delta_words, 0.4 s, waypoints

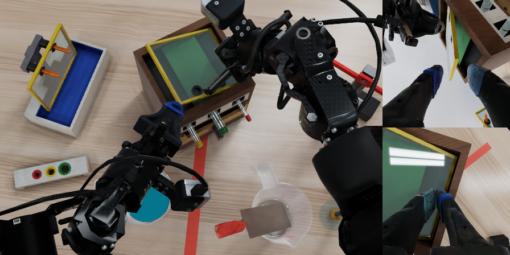R 46 653 318, -40 82 41, 70 -1 71, 0. L -26 615 204, 41 41 82, -39 89 -25, 28. Camera 818, 0 96 29, 100 0 0

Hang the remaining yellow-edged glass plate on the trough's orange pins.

L right 4 down 8 away 11 tipnear 1 cw 1 tipright 1 close 6
